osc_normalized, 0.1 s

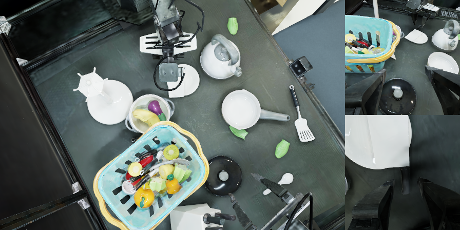R 17 -229 34, 0 1 -100, 88 -47 0, 33. L 54 175 173, 16 -93 -34, -97 -21 12, 59. Camera 162 39 759, -9 -15 -99, -86 50 0

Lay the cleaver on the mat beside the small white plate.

[0.000, 0.001, -0.020, 0.000, 0.000, 0.000, -0.09, 0.000, 0.000, 0.000, 0.000, 0.000, 0.000, -1.00]
